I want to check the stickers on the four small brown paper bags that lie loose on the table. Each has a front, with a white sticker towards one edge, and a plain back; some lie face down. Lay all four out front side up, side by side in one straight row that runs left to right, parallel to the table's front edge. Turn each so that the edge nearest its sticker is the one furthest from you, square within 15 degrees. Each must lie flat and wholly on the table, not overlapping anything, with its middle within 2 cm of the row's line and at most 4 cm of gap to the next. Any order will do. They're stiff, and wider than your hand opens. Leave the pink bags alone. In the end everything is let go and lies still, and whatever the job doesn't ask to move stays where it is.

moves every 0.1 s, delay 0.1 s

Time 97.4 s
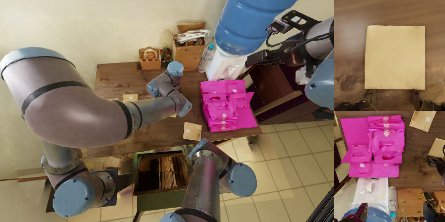C566 R584582334498587549400502493088 L516691353500600500401500514063

L496499477
L496499477
L496499477
L496499477500501500500
L496499478
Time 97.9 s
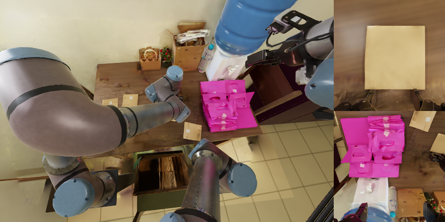C566 R584582334498587549400502493088 L515691347500600500401500514063

L497499478
L497499478
L497499477
L496499477
L496499477500501500500
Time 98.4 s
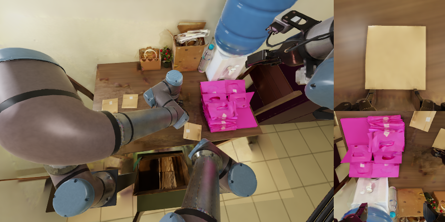C566 R584582334498587549400502493088 L514691340500600500401500515063

L496499477
L496499477
L496500477
L496500477
L496500477500501500500
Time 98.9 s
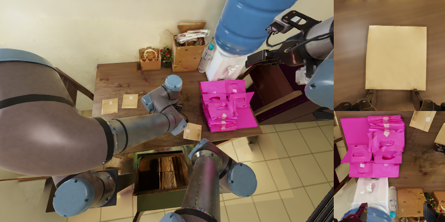C566 R584582334498587549400502493088 L513691333500600500401500516063

L496499478
L496499478
L496499478
L496499477
L496499477500501500500
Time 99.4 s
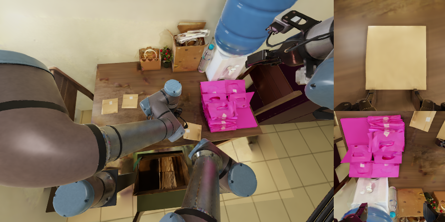C566 R584582334498587549400502493088 L512691327500600500401500517063

L496499477
L496499477
L496500477
L496500477
L496500478500501500500
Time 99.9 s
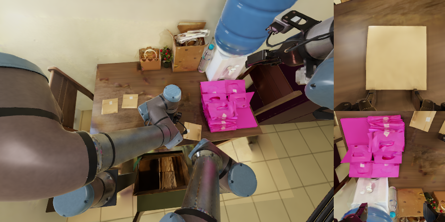C566 R584582334498587549400502493088 L511691320500600500401500517063

L495499478
L495499478
L495499477
L495499477
L496499477500501500500
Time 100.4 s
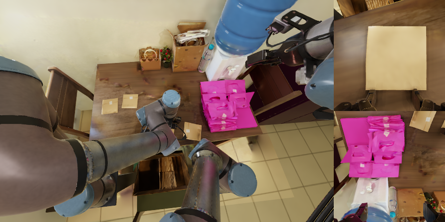C566 R584582334498587549400502493088 L510691314500600500402500518063

L496499477
L496499478
L495500478
L495500478
L495500477
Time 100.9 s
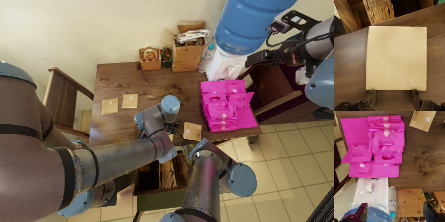C566 R584582334498587549400502493088 L509691307500600500402500519063

L495500477
L495499478
L496499483
L496499484
L496499484
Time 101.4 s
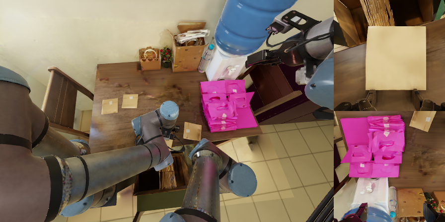C566 R584582334498587549400502493088 L507691301500600500402500519063

L497500486
L497500486
L497500486
L497500487
L497499488
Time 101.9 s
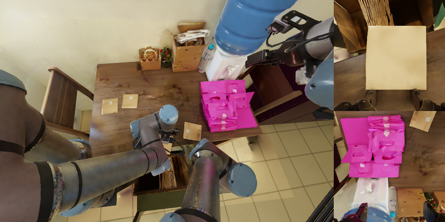C566 R584582334498587549400502493088 L506691297500600500402500519063

L498499492
L498499494
L499498497
L499497499
L499492501
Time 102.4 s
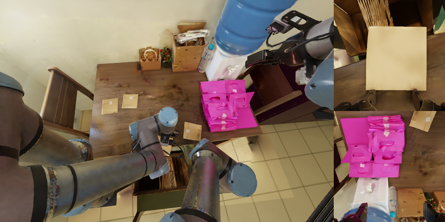C566 R584582334498587549400502493088 L506691294500600500402500519063

L499488502
L500484503
L500481504
L500485503
L500489502
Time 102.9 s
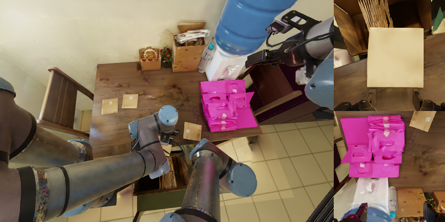C566 R584582334498587549400502493088 L506688295500600500402500519063

L500493501
L500496501
L500497500
hold
hold
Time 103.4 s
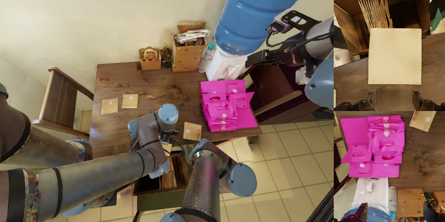C566 R584582334498587549400502493088 L506685295500600500402500519063

hold
hold
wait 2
L500499496503494496486
L499496492505488492486
L498494487508483488486
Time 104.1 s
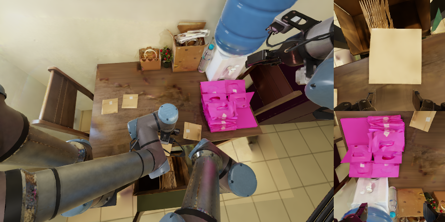C566 R584582334498587549400502493088 L506685295501600501402501518063

L498492485509480486490
L497492483510478485500
L497491482510477485500
L497491482510477485500
L497491482510477484500
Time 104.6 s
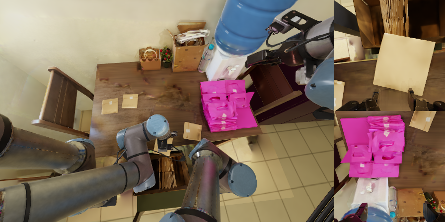C566 R584582334498587549400502493088 L506683291513598511401514498049

L497492482511477484500
L497492482511477484500
L496493481510477485500
L496493481510478485500
L496494481510478485500
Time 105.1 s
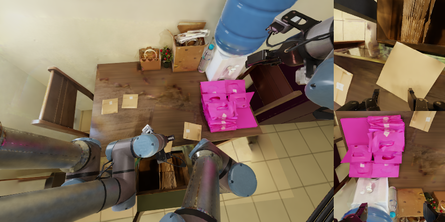C566 R584582334498587549400502493088 L505680285524593527407531478049

L496495481510479485500
L496495481510479485500
L496496481510479485500
L496496481510479485500
L496497481510479486500
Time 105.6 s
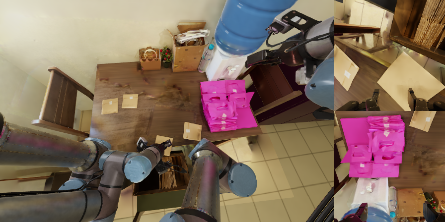C566 R584582334498587549400502493088 L504679279530586542420547462049

L496498481510479486500
L496499481510480485500
L496501482510479485500
L496502482510480485500
L497502486508484488500
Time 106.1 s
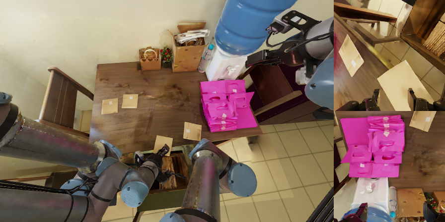C566 R584582334498587549400502493088 L502678273531576557438562451049

L497503488508484488500
L498504489508485489500
L498504490507486489500
L499505490507486490500
L499506491507486490500
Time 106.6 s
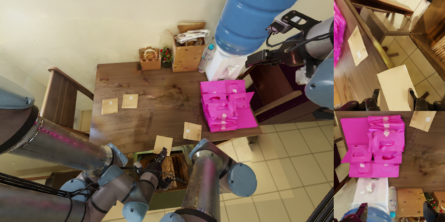C566 R584582334498587549400502493088 L501680269529568568455572448049

L499506492507487491500
L499506493506488491500
L499506494506489492500
L499506495505490493500
L499506496505491494500
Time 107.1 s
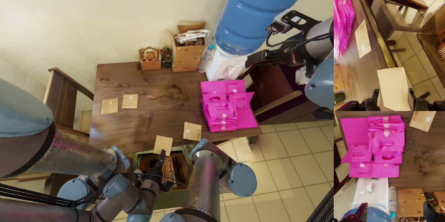C566 R584582334498587549400502493088 L501681267525560576469579447049

L499506497504492494500
L499506497504493495500
L499505498503494495500
L500505498503495496500
L500504498502495497500
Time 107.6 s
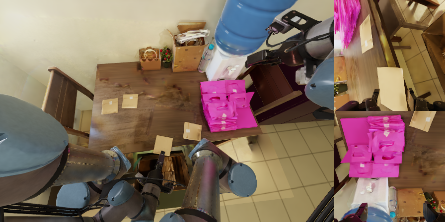C566 R584582334498587549400502493088 L501683266522556580478583448049

L500504498502495497500
L500504498502496497500
L500504499502496497500
L500504499502496497500
L500504499502496497500
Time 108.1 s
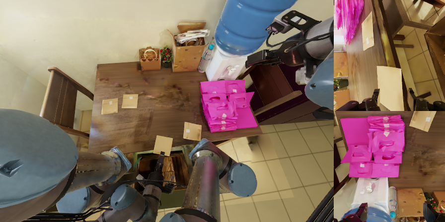C566 R584582334498587549400502493088 L501684266520553582483584449049

L500504499502496497500
L499504498502496497500
L499504498502496497500
L499503498502496497500
L500503499502496498500
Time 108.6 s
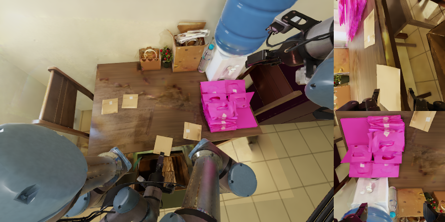C566 R584582334498587549400502493088 L500686265519551584488586450049

L500502499501497499500
hold
hold
hold
hold
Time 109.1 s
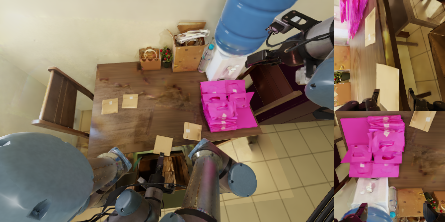C566 R584582334498587549400502493088 L500686265517550585490586451049

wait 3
L501502505
L502505510
L503508514
L503510517
L503511519
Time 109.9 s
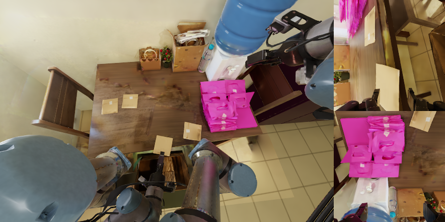C566 R584582334498587549400502493088 L501687267516550585491586451049

L503511520
L503511520
L503511520
L502507516501500500460
L501504511501500500460
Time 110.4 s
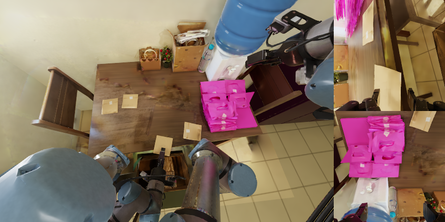C566 R584582334498587549400502493088 L502691272516550585491586451049

L500501507501501500460
L500499504
L500498502500501500466
L500497501500500500480
L500495500500500500482
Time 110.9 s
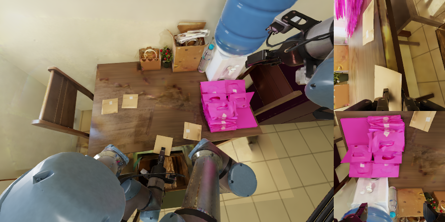C566 R584582334498587549400502493088 L502691274517550585491587451019

L500493500500500500483
L500489500500500500483
L500485500
L500482501
L500481502500500500485
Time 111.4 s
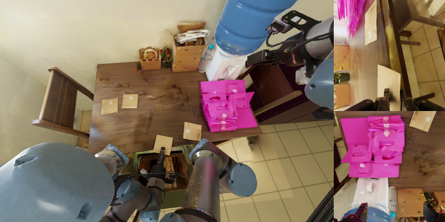C566 R584582334498587549400502493088 L502689274517550585490587451016

L501480504500500500486
L501480505500500500487
L502479507500500500489
L502480508500500500491
L502480509500500500493
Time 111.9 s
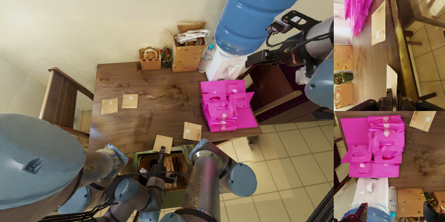C566 R584582334498587549400502493088 L502683276517550585491587451007

L502480509500500500495
L503480510
L503480510
L503481510
L503481510
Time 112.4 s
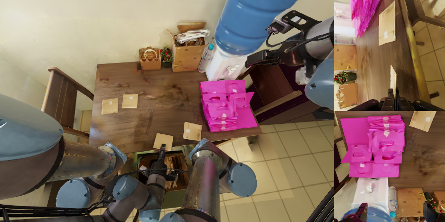C566 R584582334498587549400502493088 L503677278516550585491587451003

L503481510
L504481511
L504481511
L504481511
L504481511
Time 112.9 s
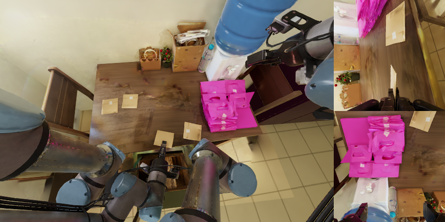C566 R584582334498587549400502493088 L504672282516550585491587451003

L504481511
L504481511
L504481511
L503485508503512519498
L502490506507523538498
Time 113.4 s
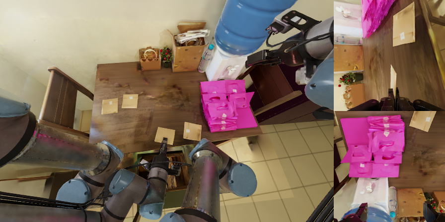C566 R584582334498587549400502493088 L505666285516550585490587451003

L502494503510533556498
L501497502513540568498
L501498501514544574499
L501499500514546577499
L500499500515547580499
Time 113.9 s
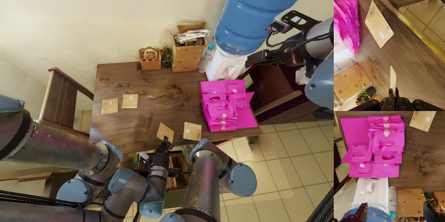C566 R584582334498587549400502493088 L505664286517550585434569472002

L500499500515548582499
L500499500516549584499
L500499500516550586499
L500499500516551588499
L500500500517552589499
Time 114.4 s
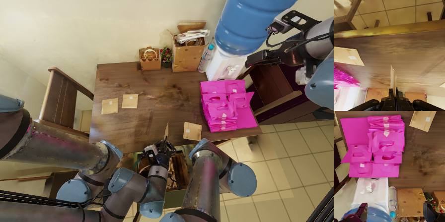C566 R584582334498587549400502493088 L505664286517550585402504517002

L500500500517553591499
L500500500517554593499
L501500500518556595499
L501500499518557597499
L501500500515547579499
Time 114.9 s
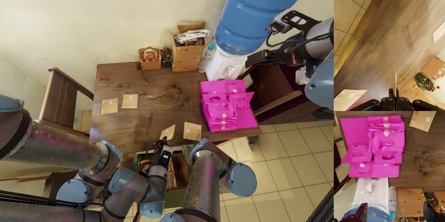C566 R584582334498587549400502493088 L505664286517550585442435549002

L501499500512536562499
L501499500508526545499
L500499500505517528499
L500500499503509515499
L500500500501504507499
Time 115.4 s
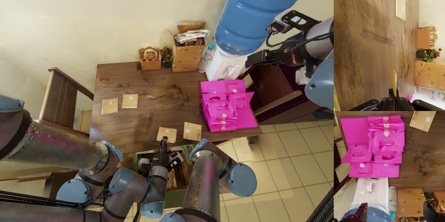C566 R584582334498587549400502493088 L505664286517550585504413550002

L500500500501502503499
hold
hold
hold
L500501502500499500500
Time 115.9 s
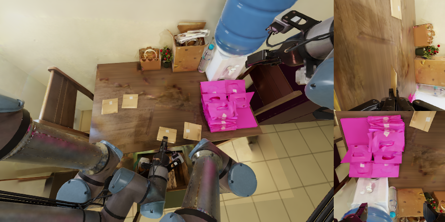C566 R584582334498587549400502493088 L505664286517550585509413549001

L498502507498497501500
L496505515496495502500
L494507524493492503500
L492510535490489504500
L489512546488487504500
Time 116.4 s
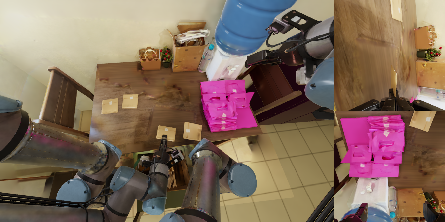C566 R584582334498587549400502493088 L504665289513552584510415551001

L487513557486485504500
L483514568485485503500
L479513578485486501500
L474512587486487500500
L468510594488488498500
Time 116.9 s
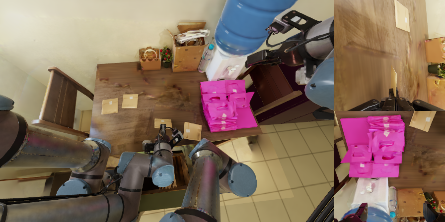C566 R584582334498587549400502493088 L500669306498564577505423564001

L461507599490490496500
L454505600493491495500
L449502597496493495500
L446500590499494496500
L447498579501495496500
